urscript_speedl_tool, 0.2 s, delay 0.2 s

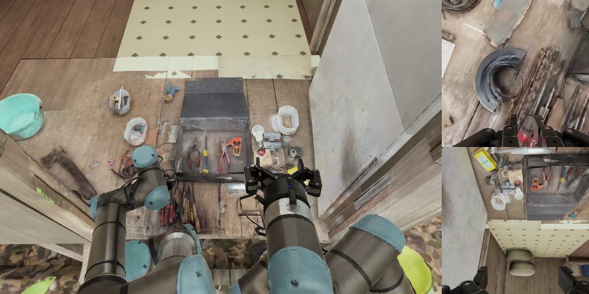R 124 520 291, 10 50 86, -100 5 8, 87. L -247 1017 419, 0 100 0, 91 0 42, 23. Camera 1086, -1 84 54, 100 1 0

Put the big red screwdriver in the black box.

speedl(in_tool([0.000, 0.000, 0.000, 0.00, 0.00, 0.00]), a=5) # right
rq_move(1) # right
speedl(in_tool([-0.001, 0.003, 0.032, 0.00, 0.00, 0.08]), a=5) # left
rq_move(189) # left
